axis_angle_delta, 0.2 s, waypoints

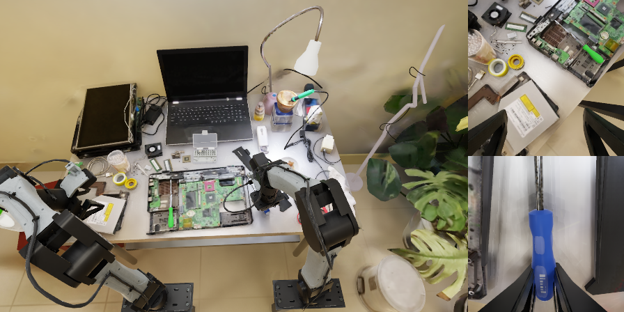R 285 -122 17, -2 0 -100, 39 -92 0, 20. L 251 414 194, 40 -41 -82, -70 -71 2, 77. Camera -84 4 904, 56 -2 -83, -3 -100 0

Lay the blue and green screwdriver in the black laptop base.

right position: 1.6 -0.2 4.4; rotation: 0.26 -0.97 0.00 9.0; gripper: 0.0
left position: 0.0 0.0 0.1; rotation: 0.69 -0.26 0.68 0.4; gripper: 7.8
